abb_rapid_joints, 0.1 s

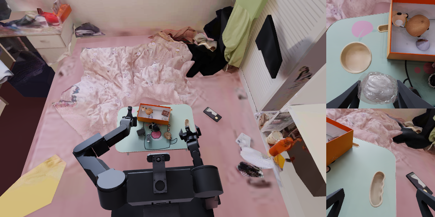R joints 4 11 5 -106 6 2 31, 442 -222 101, 94 1 -34, 12 -95 29, 99. L joints 52 -37 -73 95 65 46 -47, 532 181 110, 58 -9 -81, -14 -99 1, 46. Camera -150 -9 1304, 54 -3 -84, -7 -100 -1
T_ROB_R: MoveAbsJ [4.2,11.3,5.2,-105.9,5.8,2.1,31.0], vmax, fine, tool0;
T_ROB_R: g_MoveTo 99.0;
T_ROB_L: MoveAbsJ [51.5,-36.9,-72.7,95.0,64.8,46.1,-47.2], vmax, fine, tool0;
T_ROB_L: g_MoveTo 45.7;

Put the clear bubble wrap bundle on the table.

T_ROB_L: MoveAbsJ [48.4,-40.5,-71.9,95.2,65.7,44.0,-44.0], vmax, fine, tool0;
T_ROB_L: g_MoveTo 38.5;
